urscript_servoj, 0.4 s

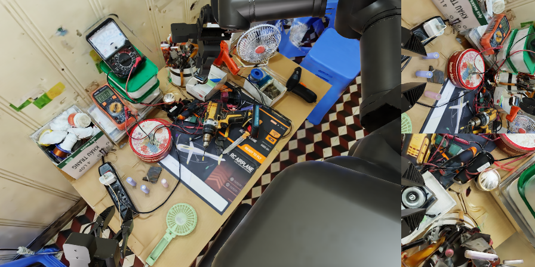R joints -96 -65 109 -90 -50 52 41, 489 -407 156, 14 15 -98, 75 -66 0, 31. L joints -72 79 -104 -131 60 13 -1, 367 112 178, 41 -70 -58, -87 -50 0, 38. Camera 160 28 856, 24 -31 -92, -80 -60 0
servoj([-1.6824, -1.1295, 1.9057, -1.5734, -0.8677, 0.9114, 0.7121]) # right
rq_move(171) # right
servoj([-1.2548, 1.3802, -1.8224, -2.2885, 1.0396, 0.2190, -0.0095]) # left
rq_move(154) # left

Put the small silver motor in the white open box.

servoj([-1.5380, -1.0893, 1.8599, -1.4887, -0.8678, 0.8305, 0.6565]) # right
rq_move(221) # right
rq_move(152) # left
